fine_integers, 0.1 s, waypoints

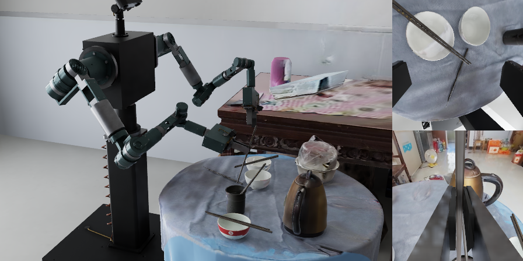R 578 -116 272, 96 0 -27, 0 -100 0, 6. L 506 281 239, 17 -45 -88, -5 -89 45, 80. Camera 943 -1677 929, -32 88 -34, 94 34 0
57798,-11636,27216,-25078,-45,-18917,559,50623,28098,23932,26603,-141,2382,8000

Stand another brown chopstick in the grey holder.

57780,-11851,27101,-25192,17,-18794,0,50627,28114,23917,26606,-70,2375,8000
